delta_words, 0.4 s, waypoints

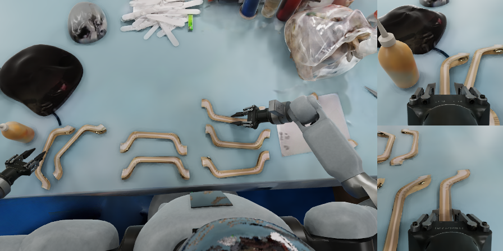R 183 1004 286, -70 71 10, 15 1 99, 27. L -580 963 147, 18 70 69, 96 2 -27, 42. Camera 1015, 0 97 25, 100 0 0

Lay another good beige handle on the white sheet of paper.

R right 37 up 63 near 6 cw 1 close 27 L right 106 up 26 near 9 cw 19 tipright 1 open 9
